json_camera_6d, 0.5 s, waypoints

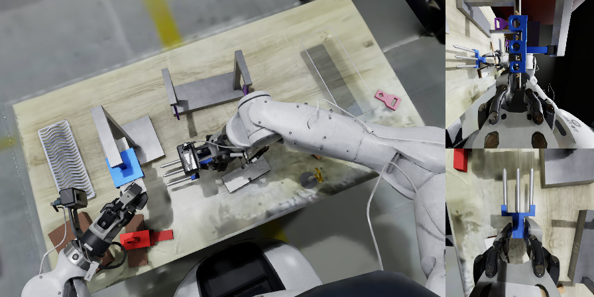R -50 35 871, -54 40 75, -33 -91 25, 25. L -181 87 695, 59 -78 21, -1 -26 -97, 7. Camera 908, 0 -26 -96
{"right": {"position": [-0.050, 0.035, 0.871], "rotation": [-0.776, 0.116, -0.620, -0.333, -0.910, 0.247], "gripper": 0.025}, "left": {"position": [-0.181, 0.087, 0.695], "rotation": [-0.809, -0.566, 0.158, -0.007, -0.260, -0.966], "gripper": 0.007}}

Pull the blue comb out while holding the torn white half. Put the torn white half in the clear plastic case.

{"right": {"position": [-0.050, 0.044, 0.898], "rotation": [-0.778, 0.115, -0.618, -0.334, -0.908, 0.252], "gripper": 0.000}, "left": {"position": [-0.181, 0.087, 0.695], "rotation": [-0.809, -0.567, 0.155, 0.004, -0.269, -0.963], "gripper": 0.000}}
